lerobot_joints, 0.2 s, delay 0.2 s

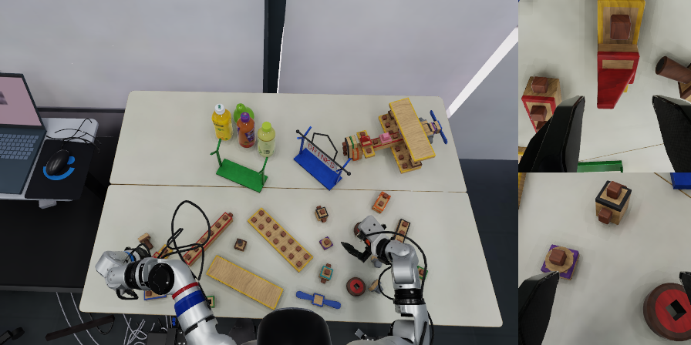R joints -26 -47 2 6 16 36 55, 326 -205 78, 54 53 -65, 70 -71 -1, 81. L joints -94 50 134 28 8 37 76, 245 379 76, 28 -20 -94, 55 84 -2, 43. Camera 41 49 1048, 44 2 -90, 2 -100 -2
{"right_j1.pos": -26.2, "right_j2.pos": -47.0, "right_j3.pos": 2.1, "right_j4.pos": 5.7, "right_j5.pos": 15.7, "right_j6.pos": 36.3, "right_j7.pos": 55.5, "right_grip.pos": 99, "left_j1.pos": -93.6, "left_j2.pos": 50.2, "left_j3.pos": 134.0, "left_j4.pos": 28.0, "left_j5.pos": 7.9, "left_j6.pos": 37.1, "left_j7.pos": 75.9, "left_grip.pos": 53}

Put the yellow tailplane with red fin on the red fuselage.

{"right_j1.pos": -26.2, "right_j2.pos": -47.0, "right_j3.pos": 2.1, "right_j4.pos": 5.7, "right_j5.pos": 15.7, "right_j6.pos": 36.3, "right_j7.pos": 55.5, "right_grip.pos": 99, "left_j1.pos": -86.9, "left_j2.pos": 49.0, "left_j3.pos": 138.3, "left_j4.pos": 34.5, "left_j5.pos": 6.5, "left_j6.pos": 33.6, "left_j7.pos": 72.8, "left_grip.pos": 54}
